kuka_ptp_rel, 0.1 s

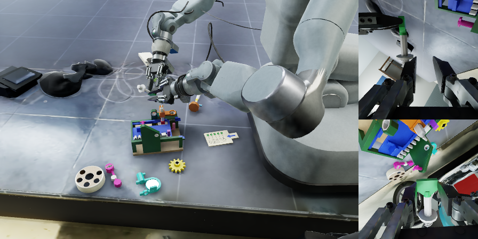R joints -32 43 -29 85 -127 26 34, 456 -53 227, 18 79 -59, -80 46 38, 31. L joints 13 -41 71 -113 80 24 34, 458 25 261, 71 -44 -54, 11 83 -54, 24. Camera 368 863 873, -1 -76 -65, -100 2 0

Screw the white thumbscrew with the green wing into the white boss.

R: PTP_REL {A1 0.67, A2 0.99, A3 -0.55, A4 -1.32, A5 -0.85, A6 -1.00, A7 1.32}
R: GRIP(0.0)
L: GRIP(24.0)
